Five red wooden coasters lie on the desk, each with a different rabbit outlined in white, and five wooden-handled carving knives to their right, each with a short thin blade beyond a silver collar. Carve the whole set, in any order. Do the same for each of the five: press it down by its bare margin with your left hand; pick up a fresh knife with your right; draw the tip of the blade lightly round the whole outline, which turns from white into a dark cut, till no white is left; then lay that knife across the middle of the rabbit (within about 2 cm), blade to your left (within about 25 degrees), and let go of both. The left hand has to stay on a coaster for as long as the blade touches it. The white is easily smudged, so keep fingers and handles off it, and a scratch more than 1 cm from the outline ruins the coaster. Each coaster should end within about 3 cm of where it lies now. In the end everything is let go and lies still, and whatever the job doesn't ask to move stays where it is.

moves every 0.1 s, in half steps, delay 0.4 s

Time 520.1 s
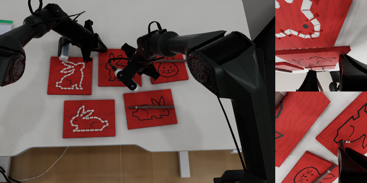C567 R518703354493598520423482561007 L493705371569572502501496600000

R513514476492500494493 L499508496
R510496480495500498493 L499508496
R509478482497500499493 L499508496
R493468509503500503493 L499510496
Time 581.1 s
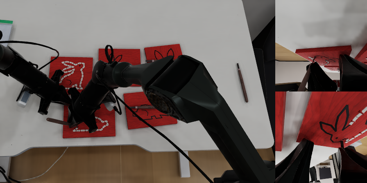C567 R470703310452581465552495415007 L468705320566571475526509596000

R517514500 L497510497
R513514500 L495510498
R510512499 L497510497
R507496502500502500493 L497510497
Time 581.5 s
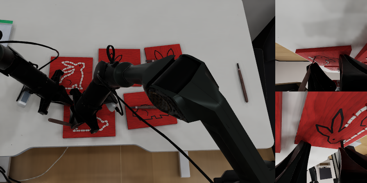C567 R471703310453581465552493415007 L468705320566571475526509596000

R504480505 L497510497
R504486505 L495510498
R501492508 L495510498
R502506506 L497510497
R501516504 L497510497
R504520499 L495510498
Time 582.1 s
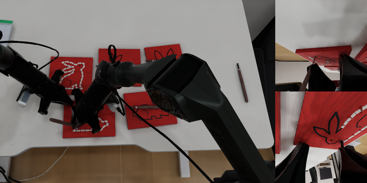C567 R472702309453581465551492414007 L468705320566571475526509596000

R505522496497500499493 L495510498
R507518489497500497493 L497510497
R509514484 L497510497
R510512481497498497493 L497510497
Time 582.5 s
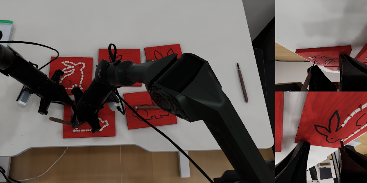C567 R472702310453581465551492415007 L468705320566571475526509596000

R512512479 L495510498
R509512484 L497510497
R507512485 L497510497
R505512490 L495510498
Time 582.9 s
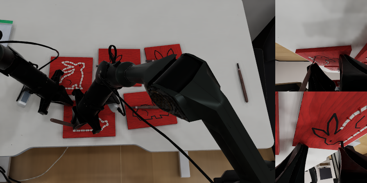C567 R473703309453581464551491415007 L468705320566571475526509596000

R505510490 L495510498
R497496499502498499493 L497510497
R491482505503500503493 L497510497
R493486505 L495510498
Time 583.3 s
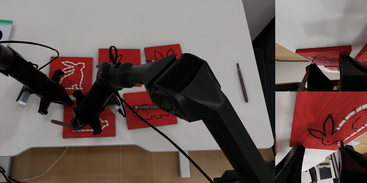C567 R473703308454581463551491415007 L468705320566571475526509596000

R494490506 L495510498
R494502506 L497510497
R493510505502500499493 L497510497
R494514502 L495510498
R494516500 L495510498
R491512493500496500493 L497510497
